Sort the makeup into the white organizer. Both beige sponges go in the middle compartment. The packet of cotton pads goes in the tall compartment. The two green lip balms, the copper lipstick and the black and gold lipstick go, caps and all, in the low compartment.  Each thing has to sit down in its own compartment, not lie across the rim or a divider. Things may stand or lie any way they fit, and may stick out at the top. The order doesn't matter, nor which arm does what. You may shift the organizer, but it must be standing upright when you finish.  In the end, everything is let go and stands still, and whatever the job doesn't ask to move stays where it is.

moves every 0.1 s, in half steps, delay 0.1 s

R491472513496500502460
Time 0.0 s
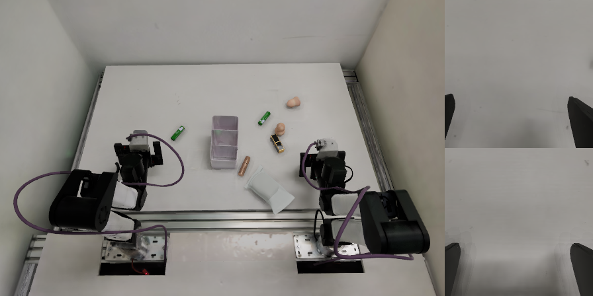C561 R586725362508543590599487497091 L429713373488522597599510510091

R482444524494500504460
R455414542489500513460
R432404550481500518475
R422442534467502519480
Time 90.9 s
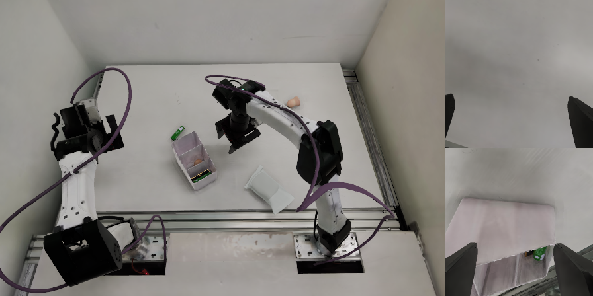C561 R505703368497599512555512417063 L405688360477573565595502531091

R583506582537498465500
R587506585537498463500
R585504581535500461500
R585500585535500461500
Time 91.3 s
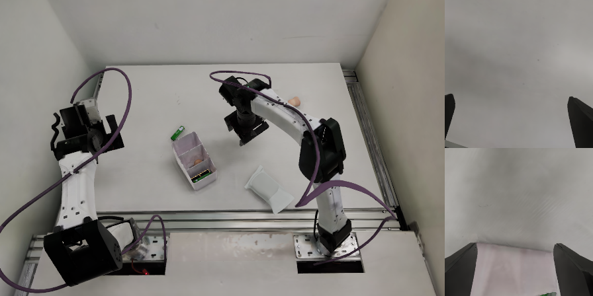C561 R515705377509597524557515419063 L405688360477573565595502531091

R585502587535500457500
R583506584531502457500
R587512585529502456500
R587518587528504452500
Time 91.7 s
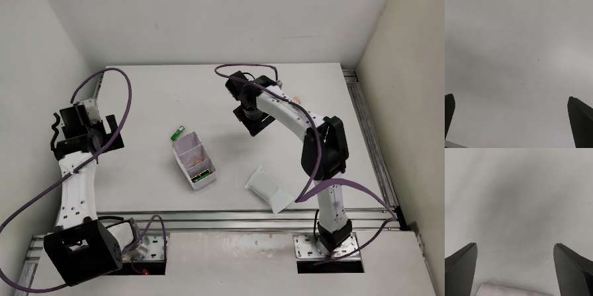C561 R525704387522591536559518421063 L405688360477573565595502531091

R583524586526504452500
R585526587524506450500
R585522589524506450500
R583516588522508452500
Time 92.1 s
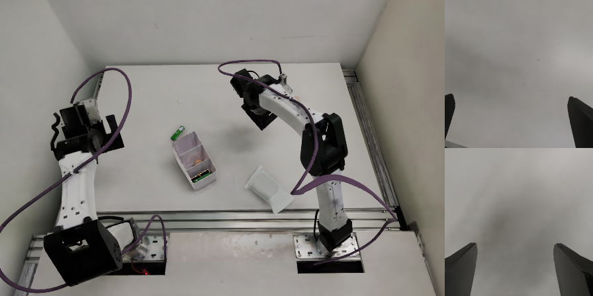C561 R535706397536582544560515421063 L405688360477573565595502531091

R583510590524508450500
R585506589524510448500
R581506582522510450500
R583506584520512448500
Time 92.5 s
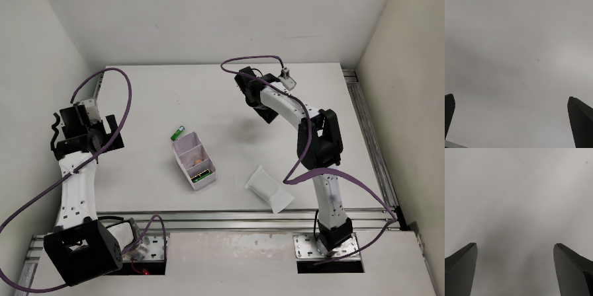C561 R545709408551572548559511420063 L405688360477573565595502531091

R582506578518512448500
R578504574516512451500
R565502555513510457500
R556502546511510461500
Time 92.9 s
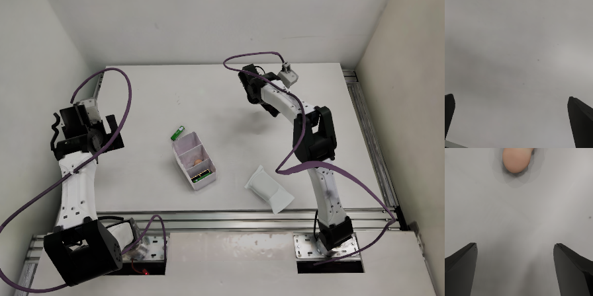C561 R554711418563560549558507418063 L405688360477573565595502531091

R549502538511508465500
R545504537511508467500
R543510531510508469500
R540510529508510471500
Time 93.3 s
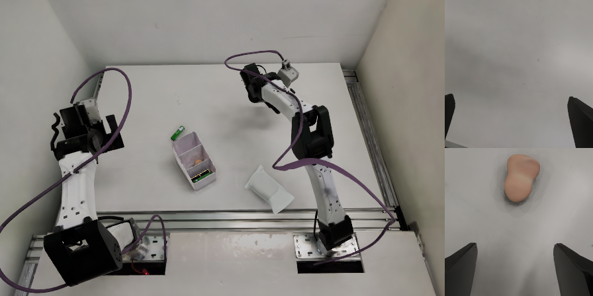C561 R559711422569552550557504418063 L405688360477573565595502531091

R536508525508510473500
R530504522506508475500
R527508514506508475500
R525510512506508475500
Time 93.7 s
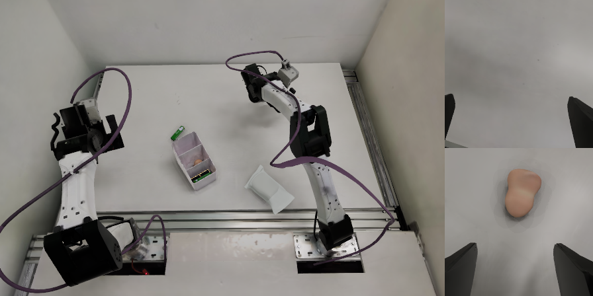C561 R561713425572548549555503417063 L405688360477573565595502531091

R525516510506508475500
R523514510504508478500
R521508508504506480500
R519504509505506482500
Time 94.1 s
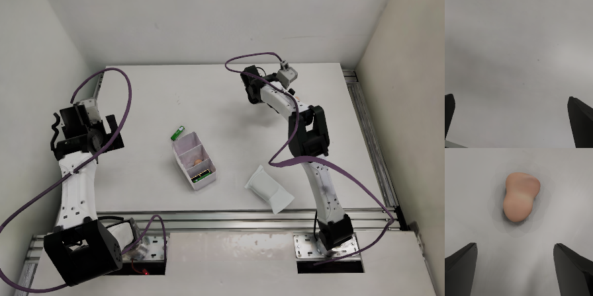C561 R562714426575545549554501416063 L405688360477573565595502531091

R520500504505506484500
R518500505505506484500
R518500505505506484500
R518502505505504486500
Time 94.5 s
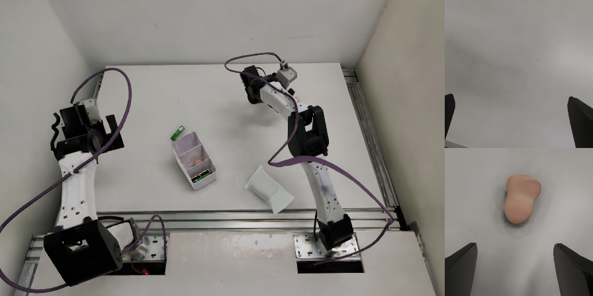C561 R562714426576544549554500416063 L405688360477573565595502531091

R514502503503504488500
R510498501503502492500
R508500497500502494500
R504502498
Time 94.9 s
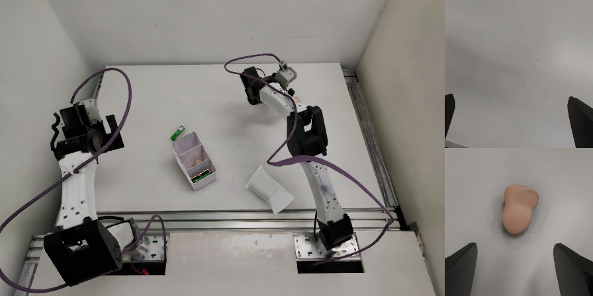C561 R564714427578539548552500415063 L405688360477573565595502531091

R502506496
R500506496
R500504496
hold
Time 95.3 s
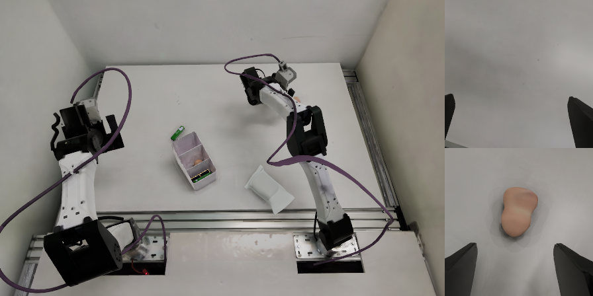C561 R564714427579538548552499415063 L405688360477573565595502531091

hold
hold
hold
hold
hold
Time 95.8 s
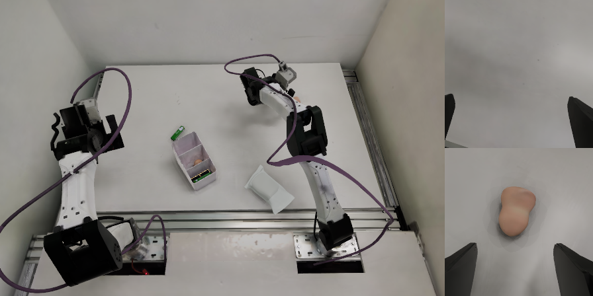C561 R565715427579538548552498415063 L405688360477573565595502531091

hold
hold
R519510517
R538520529
R541520531
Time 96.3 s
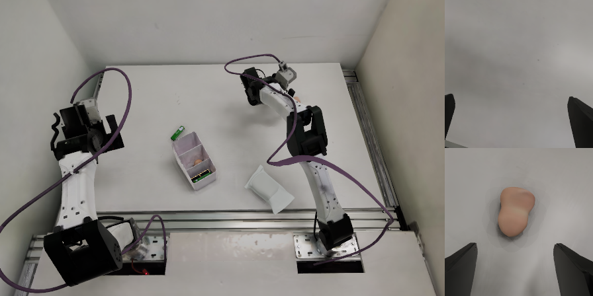C561 R565715427579538547552497415063 L405688360477573565595502531091

R539530531
R522532530504498504500
R512538527502496506500
R500536524502494506500
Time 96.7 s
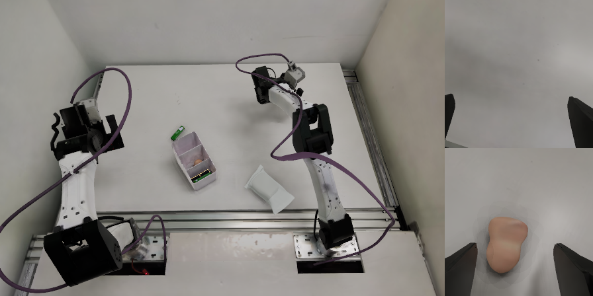C561 R574718430581537545549497413063 L405688360477573565595502531091

R498534520502494506500
R495532516502494506500
R497528514502496506500
R497528512502496506500
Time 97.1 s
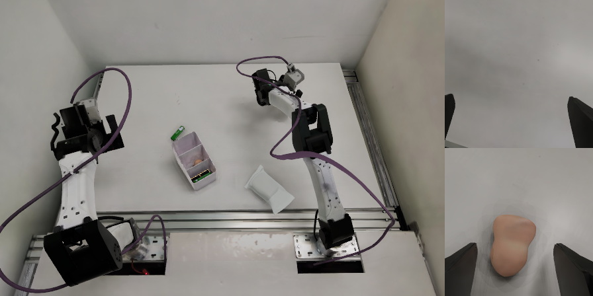C561 R575722432581537546551497414063 L405688360477573565595502531091

R497526510
R495526508
R493526509
R493524509
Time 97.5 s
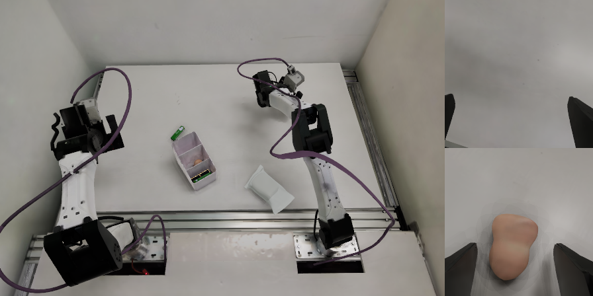C561 R575725432580537547551497414063 L405688360477573565595502531091

R493520509500498504480
R494516506500498504480
R493510507500498504474
R493502509502498506487
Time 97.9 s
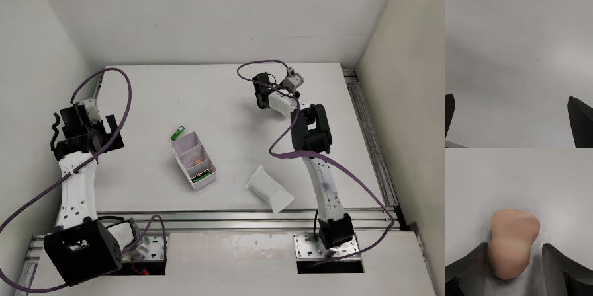C561 R575727432580537546551496414042 L405688360477573565595502531091

R493498509504498506491
R493498509504498506500
R495496508504498504500
R495496508
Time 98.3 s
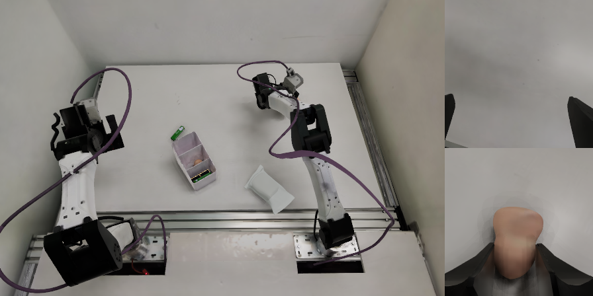C561 R575728432580538547552497414032 L405688360477573565595502531091

R496496506504500502487
R498496504502500502487
R498496502500500500491
R500496502500500500494
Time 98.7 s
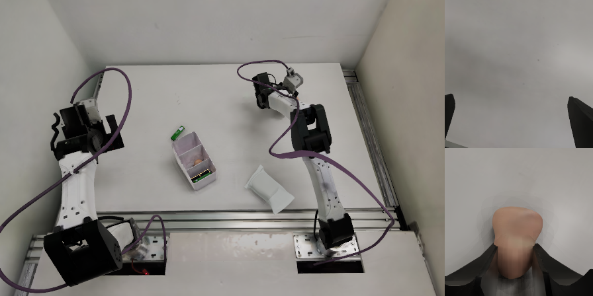C561 R574728433579539547552498415026 L405688360477573565595502531091

R500498500500500500494
R502502496500500498494
R502502496498500498475
R502502496
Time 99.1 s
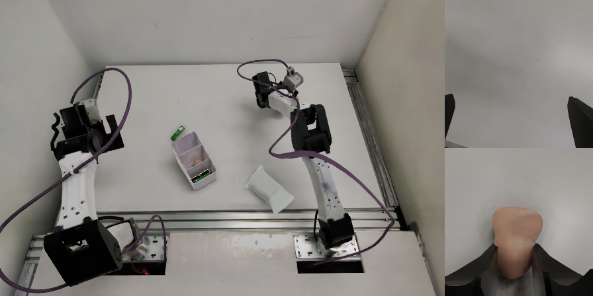C561 R574727434579539548552500415026 L405688360477573565595502531091

R504502496
R502502496
R502502496
R502502496
R502502496
R502502496
R502502496
R502502496
R502502496
hold
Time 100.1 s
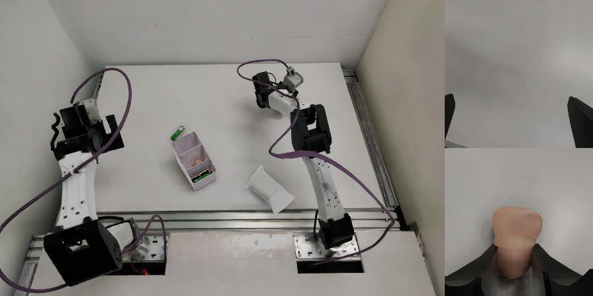C561 R574727433579539548552499415025 L405688360477573565595502531091

hold
hold
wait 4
R498468498497500508490
R496436496491498515490
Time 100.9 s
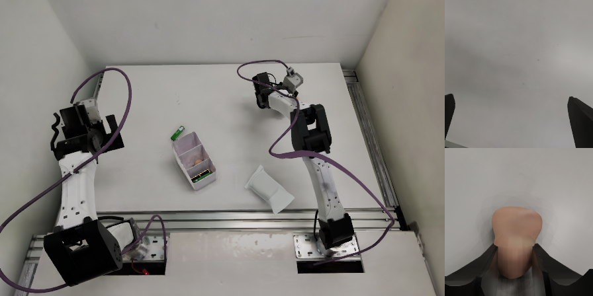C561 R574728433579539547552498415025 L405688360477573565595502531091

R489424491488496521490
R481420489490496527490
R465434469489496533490
R450440452485496537490
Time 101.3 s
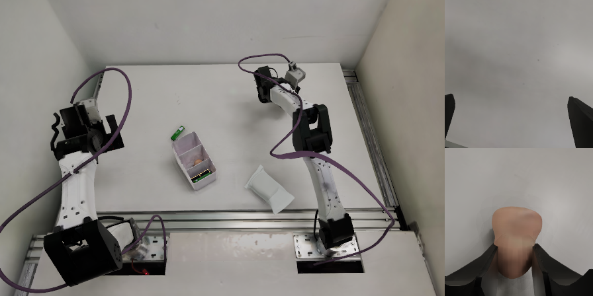C561 R574723431577546544554492416025 L405688360477573565595502531091

R435446437483496543490
R424446432484496547490
R423452438487496543490
R418456434486496545490
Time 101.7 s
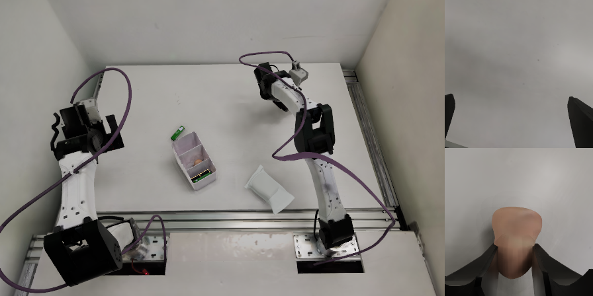C561 R569720423569562539556490418025 L405688360477573565595502531091

R418464428482496546490
R428472433483498543490
R426472428481498544490
R422472422480498546490
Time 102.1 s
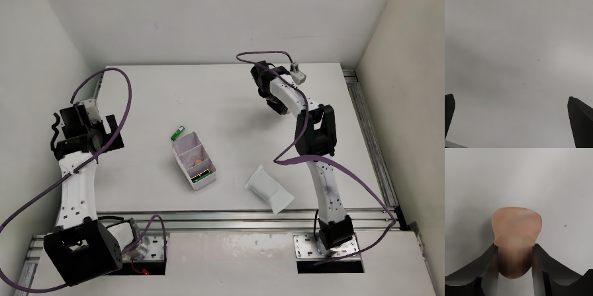C561 R560718414557575533559491420025 L405688360477573565595502531091

R424470430481498542490
R420470426479498544490
R418468424480498546490
R424470428481498542490
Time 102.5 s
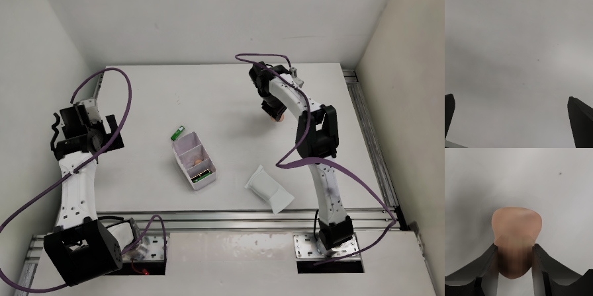C561 R552717405544586525562492422025 L405688360477573565595502531091

R422468424479498544490
R416466422478498546490
R422468428479498542490
R420468422477498544490
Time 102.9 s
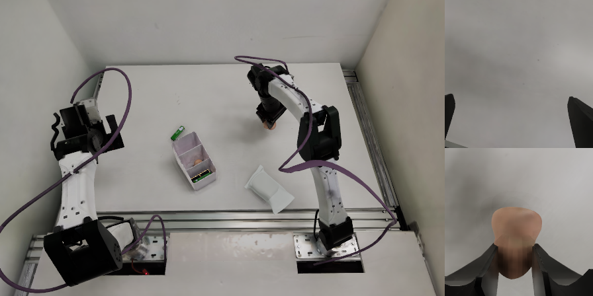C561 R544716396529594516565493424025 L405688360477573565595502531091

R417466418475498544490
R422466424479500542490
R418462422477500544490
R415462419476500546490
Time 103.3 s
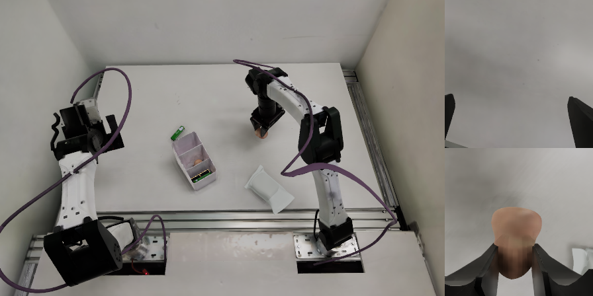C561 R535716386515599505567494426025 L405688360477573565595502531091

R422464428477500542490
R418466424475500544490
R415470420476498546490
R424470430479500542490
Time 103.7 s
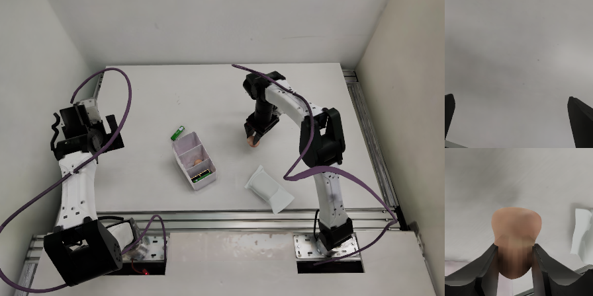C561 R527715376500600494570495428025 L405688360477573565595502531091

R431476445483500539490
R437482463487502537490
R448502472485502537490
R454514478485500537490
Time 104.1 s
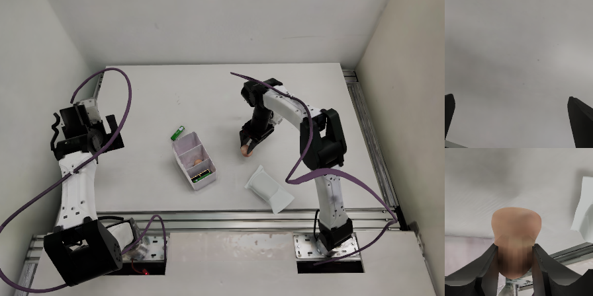C561 R522717368489598484571497429025 L405688360477573565595502531091

R459512485487500535490
R465512495490500531490
R472514498492500525490
R478520498494500521490
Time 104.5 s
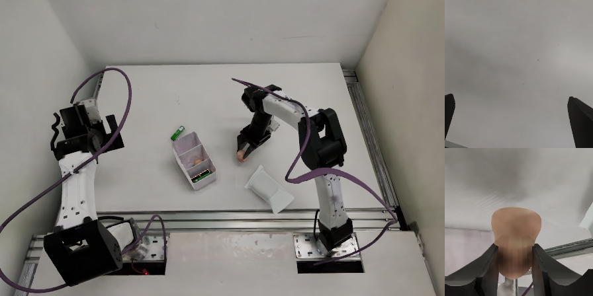C561 R518720366479596479571501430025 L405688360477573565595502531091

R482522495491500517490
R481522493491500515490
R482514495491500513490
R484514495493502513490
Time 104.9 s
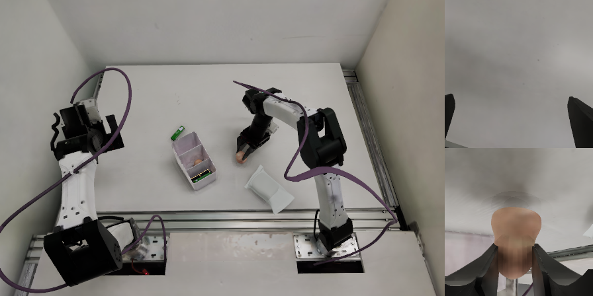C561 R518723366476595479572503430025 L405688360477573565595502532091

R484514495493502511490
R486516495493502511490
R486510495493502511490
R486508495491502511490
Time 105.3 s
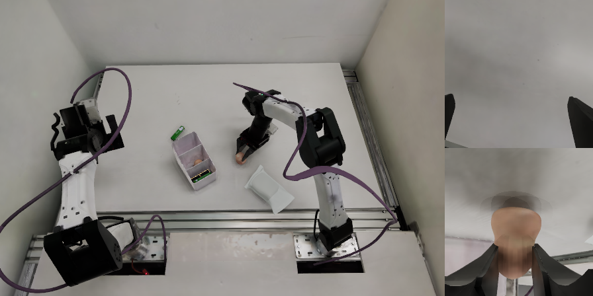C561 R517725366475595479572503430025 L405688360477573565595502532091

R485504493491502511490
R485502493491502511490
R485500493493502511490
R485500493493502511490
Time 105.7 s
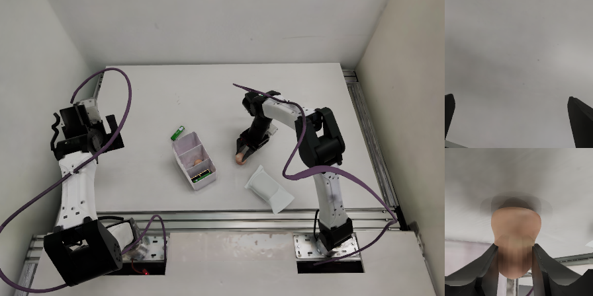C561 R517726366475594479572503430025 L405688360477573565595502532091

R488500495493502509490
R492500495494502506490
R496500496
hold
